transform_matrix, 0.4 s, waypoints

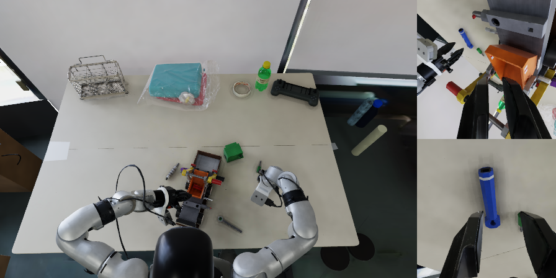R 316 -260 59, 21 -6 -98, 53 85 6, 35. L 258 21 125, 27 -77 -59, 54 62 -57, 14. Camera -5 -37 995, 48 -2 -88, -3 -100 1
right matrix: -0.823 0.526 0.212 0.316 0.526 0.848 -0.063 -0.260 -0.213 0.060 -0.975 0.059; gripper: 0.035
left matrix: -0.798 0.540 0.268 0.258 0.164 0.623 -0.765 0.021 -0.580 -0.566 -0.585 0.125; gripper: 0.014

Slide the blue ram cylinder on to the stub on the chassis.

right matrix: -0.833 0.502 0.233 0.317 0.489 0.865 -0.116 -0.269 -0.259 0.017 -0.966 0.054; gripper: 0.036
left matrix: -0.788 0.539 0.297 0.240 0.248 0.720 -0.648 0.004 -0.563 -0.437 -0.701 0.122
